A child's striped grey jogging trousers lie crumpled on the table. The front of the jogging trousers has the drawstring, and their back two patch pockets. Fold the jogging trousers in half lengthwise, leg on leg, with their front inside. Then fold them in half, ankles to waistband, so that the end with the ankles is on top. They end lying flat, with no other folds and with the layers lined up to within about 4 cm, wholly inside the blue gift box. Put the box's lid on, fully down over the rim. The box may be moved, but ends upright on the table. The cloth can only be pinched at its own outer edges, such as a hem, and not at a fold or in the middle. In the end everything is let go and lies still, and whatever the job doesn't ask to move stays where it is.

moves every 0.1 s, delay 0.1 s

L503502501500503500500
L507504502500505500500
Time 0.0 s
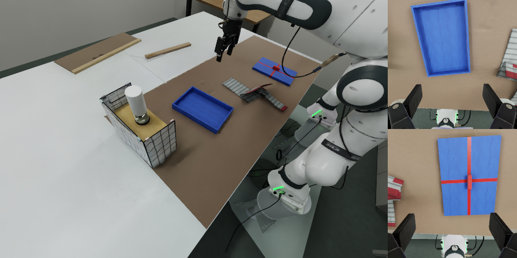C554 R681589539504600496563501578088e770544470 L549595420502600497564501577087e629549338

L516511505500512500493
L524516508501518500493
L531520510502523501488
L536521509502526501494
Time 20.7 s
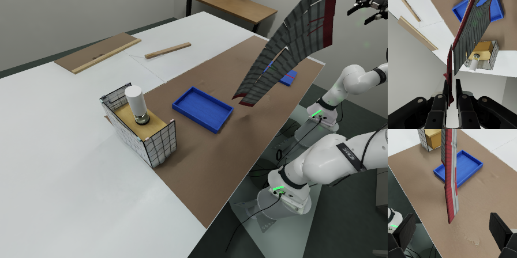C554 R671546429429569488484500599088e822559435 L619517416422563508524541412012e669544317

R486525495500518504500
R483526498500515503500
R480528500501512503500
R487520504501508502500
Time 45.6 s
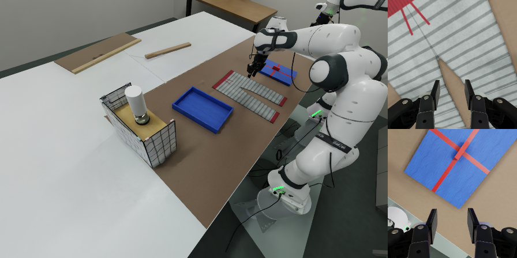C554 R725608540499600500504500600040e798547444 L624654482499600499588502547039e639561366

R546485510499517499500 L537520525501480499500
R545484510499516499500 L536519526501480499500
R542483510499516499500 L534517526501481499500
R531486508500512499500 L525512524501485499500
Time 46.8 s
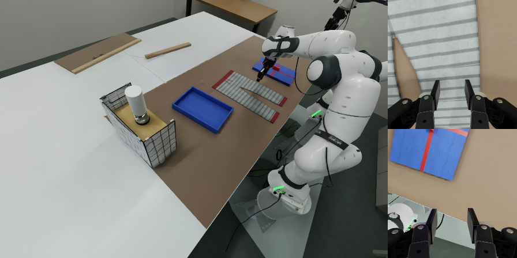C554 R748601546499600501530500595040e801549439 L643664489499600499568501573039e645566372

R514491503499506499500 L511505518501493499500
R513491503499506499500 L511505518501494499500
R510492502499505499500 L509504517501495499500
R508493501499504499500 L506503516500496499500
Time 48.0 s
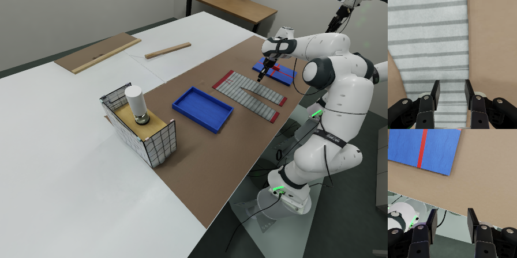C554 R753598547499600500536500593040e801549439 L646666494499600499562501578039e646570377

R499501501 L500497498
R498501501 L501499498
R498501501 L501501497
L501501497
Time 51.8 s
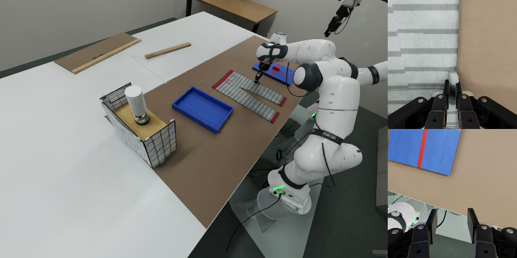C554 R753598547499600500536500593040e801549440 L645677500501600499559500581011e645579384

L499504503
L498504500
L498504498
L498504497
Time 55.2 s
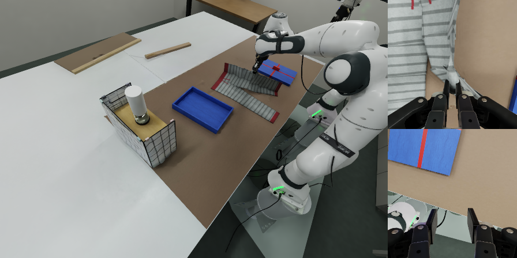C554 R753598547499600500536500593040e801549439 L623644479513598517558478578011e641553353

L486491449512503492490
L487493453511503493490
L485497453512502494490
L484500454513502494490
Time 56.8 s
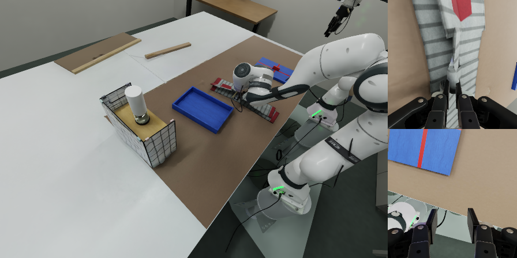C554 R753598547499600500536500593040e801549439 L601665443537580548549440562011e639546335

L501502498505501500490
L501505496504501500490
L502507495503502500490
L502509494503502500490
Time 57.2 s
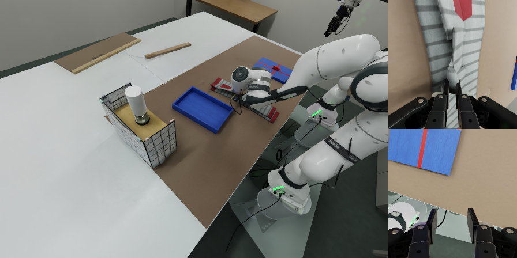C554 R753598547499600500536500593040e801549439 L600665443537578550549438561011e638546336

L503511494503502500490
L503513493
L504512493
L505511492
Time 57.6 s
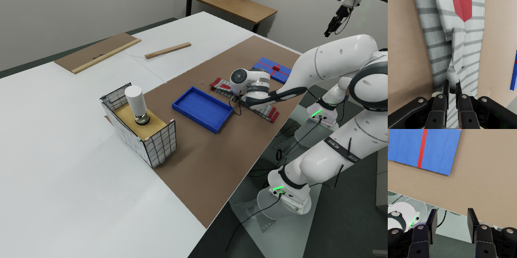C554 R753598547499600500536500593040e801549439 L599666443538577551549436560011e637547337

L505509493501502500518
L506508494501502500518
L506508494501501500518
L505504496501501500511
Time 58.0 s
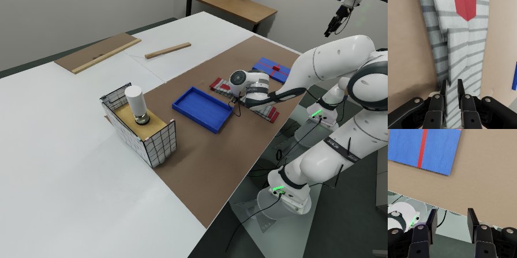C554 R753598547499600500536500593040e801549439 L600669442538577551549437560024e637547337

L503495500
L502490503
L502489503
L502490502
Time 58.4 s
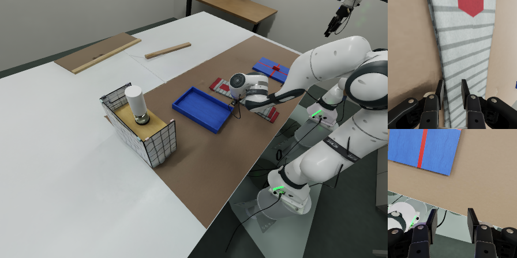C554 R753598547499600500536500593040e801549439 L600671441538577551550437559029e636547338

L502492501
L501496500
L502499498
L502501498
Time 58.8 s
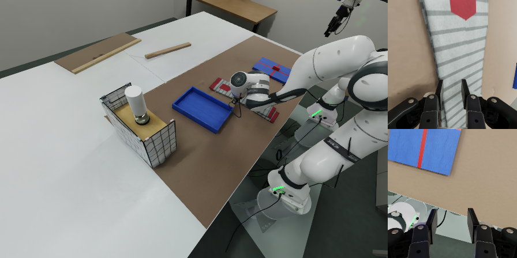C554 R753598547499600500536500593040e801549439 L600668442538577552550436558029e637547337

L502501498
hold
hold
hold
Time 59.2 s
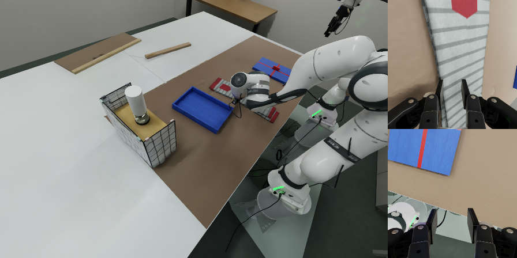C554 R753598547499600500536500593040e801549439 L601669441538577552550436559029e638547336

hold
L498494498
L496489495
L493476488500501500505
L491466480499502501505
L500467477497507504506
L510471476496512507500
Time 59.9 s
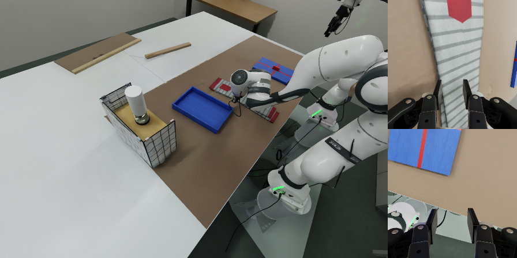C554 R753598547499600500536500593040e801549439 L598663440537577552551436558034e639546333

L523482478495516511500
L531490481494519513500
L537495483493521515500
L537496485493521516500
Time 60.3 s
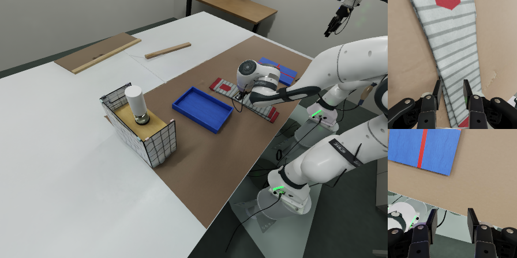C554 R753598547499600500536500593040e801549439 L604657434536583543567445550035e646544326

L535496485493521517505
L533496486494520517505
L531497486495520517507
L531498487495521517500
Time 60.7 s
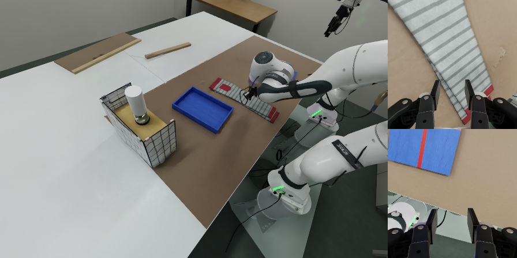C554 R753598547499600500536500593040e801549439 L617655430530591529586461534040e652543320

L531499487495521517500
L531500488496522516500
L531502488496522515500
L531503487497523514500
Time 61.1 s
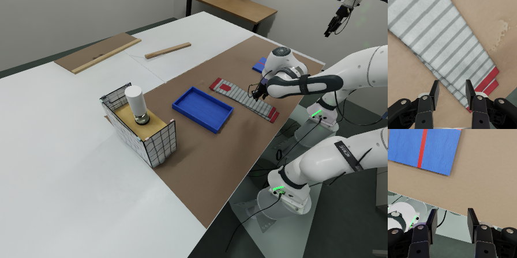C554 R753598547499600500536500593040e801549439 L626655427522596520595475517042e657543315

L532504487497524513500
L533505487497526512500
L533507488497527511500
L534508488497527510500
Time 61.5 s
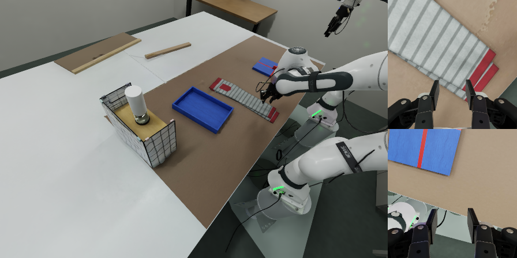C554 R753598547499600500536500593040e801549439 L637657423514598512599487495042e661543312

L534509487497528509500
L535509487497528508500
L533509488497527507500
L529508490497525507500
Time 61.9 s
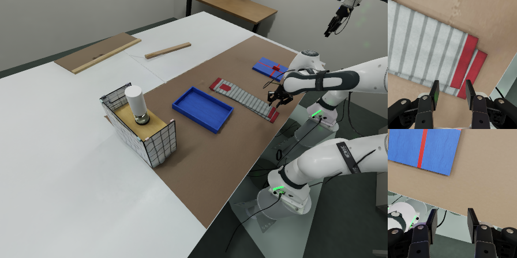C554 R753598547499600500536500593040e801549439 L650661419507600505594495466042e663544309

L523506492497521506500
L514503495498515504500
L511502497499513503500
L510502497499512503500
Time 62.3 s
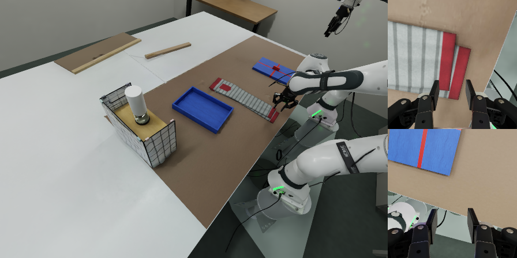C554 R753598547499600500536500593040e801549439 L656663416504600502588498452042e663544309

L510502497499511503500
L511501498499511503500
L510501499499510503500
L509501499499510503500
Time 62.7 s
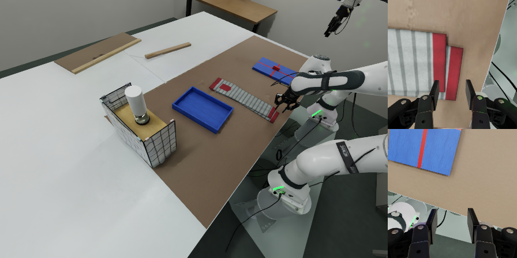C554 R753598547499600500536500593040e801549439 L659664415502600501584499445042e664544308

L509501499499510503500
L508501499499508502500
L505500500499507502500
L503499501499505501500
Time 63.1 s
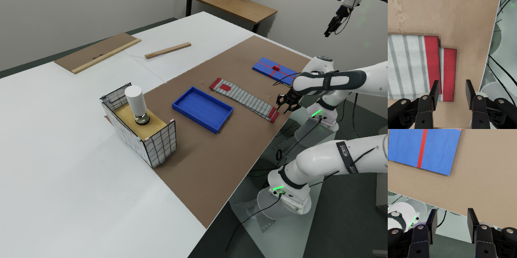C554 R753598547499600500536500593040e801549439 L661665414501600501581500441042e664544308

L501499502499504501500
L501499502499504501500
L501499502499504501500
L502499502
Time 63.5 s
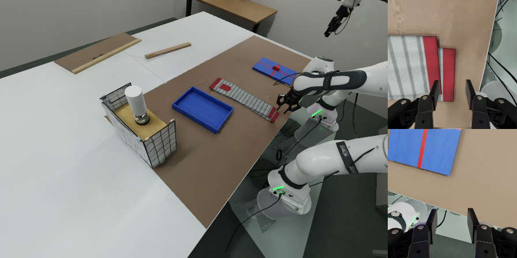C554 R753598547499600500536500593040e801549439 L661665414500600500580500440042e664544308

L502499502
L501499502
L500499503
L500499502
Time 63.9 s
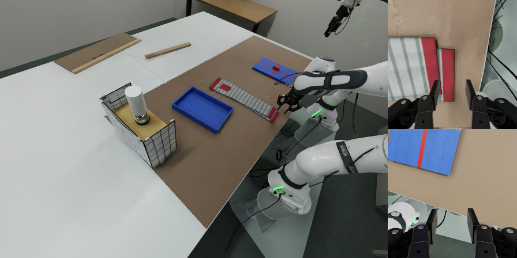C554 R753598547499600500536500593040e801549439 L662664414499600501578501438042e664544308

hold
hold
hold
hold
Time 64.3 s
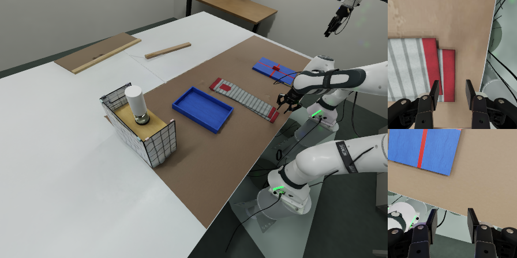C554 R753598547499600500536500593040e801549439 L662664415500600500578500438042e663544309

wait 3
L498502506501498500500
L497505513501497500500
L494510523501495500492
L492514529501493500492
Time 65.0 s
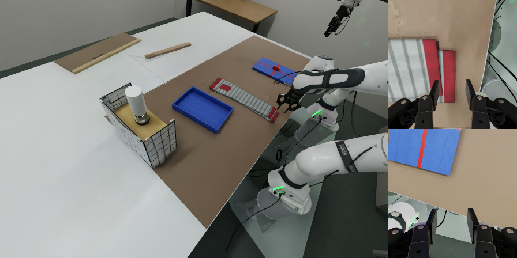C554 R753598547499600500536500593040e801549439 L661665416500600499579500438042e662544312

L492516532501493500493
L495520526501494500500
L499521519502496500500
L501520513502497500500
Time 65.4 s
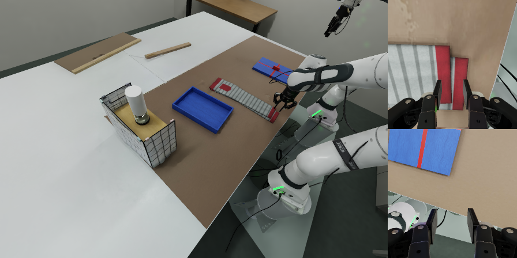C554 R753598547499600500536500593040e801549439 L659668421500600498581499441034e660543319

L501514509503497500500
L501511508503498501500
L501510508503498501500
L501510507503498501500
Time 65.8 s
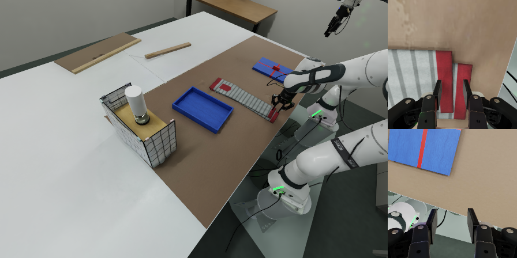C554 R753598547499600500536500593040e801549439 L659673422500600497581498442034e658543324

L501512507503498501500
L500513506503498501500
L500511506503497501500
L500508505503497500500
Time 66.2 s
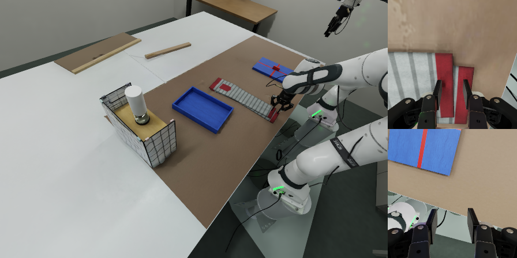C554 R753598547499600500536500593040e801549439 L659675423500600497581498442034e657543326

L500505505504498500500
L500503505504498501465
L500503505504498501465
L500503504503498501465
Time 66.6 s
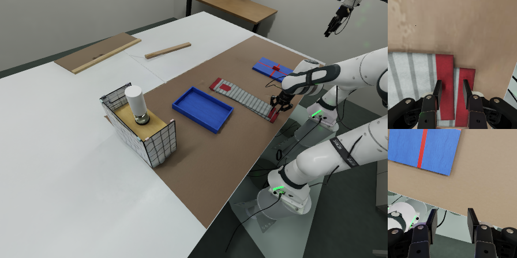C554 R753598547499600500536500593040e801549439 L659676423500600497581498442027e657544327

L501504501502498500480
L501503500502499500488
L501503500501499500488
L501502500501499500488
